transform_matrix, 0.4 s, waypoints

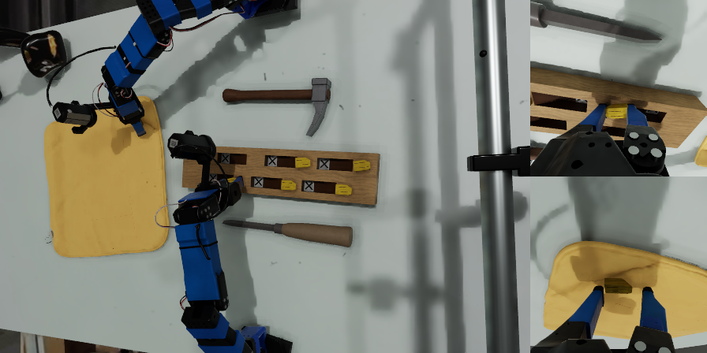R 292 -108 36, 44 30 -84, -58 82 -1, 37. L 65 12 44, 5 -27 -96, 99 17 0, 25. Camera -273 -21 699, 38 2 -93, -92 -3 -38
right matrix: -0.686 -0.577 0.444 0.292 -0.491 0.817 0.304 -0.108 -0.538 -0.010 -0.843 0.036; gripper: 0.037
left matrix: -0.164 0.985 0.048 0.065 0.947 0.171 -0.272 0.012 -0.276 0.000 -0.961 0.044; gripper: 0.025

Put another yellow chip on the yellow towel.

right matrix: -0.681 -0.587 0.438 0.281 -0.500 0.810 0.308 -0.107 -0.535 -0.009 -0.845 0.060; gripper: 0.038
left matrix: -0.190 0.980 0.054 0.073 0.943 0.197 -0.267 0.018 -0.273 0.000 -0.962 0.066; gripper: 0.000
